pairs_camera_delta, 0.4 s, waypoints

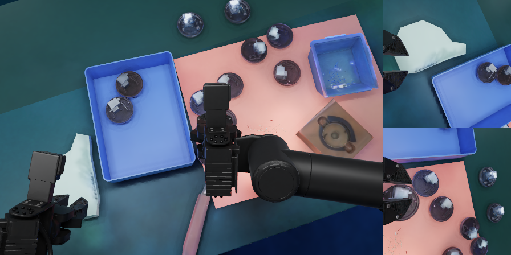R 53 -17 1000, 0 -33 94, 100 -1 0, 25. L -230 147 897, 6 -8 100, 98 18 -5, 25. Camera 1046, 0 -26 -97

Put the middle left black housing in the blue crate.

R: position x=-123 y=-97 z=-7 rotation rx=+1.7 ry=-6.8 rz=-23.0 grip=-25 | L: position x=+0 y=+0 z=+0 grip=+1
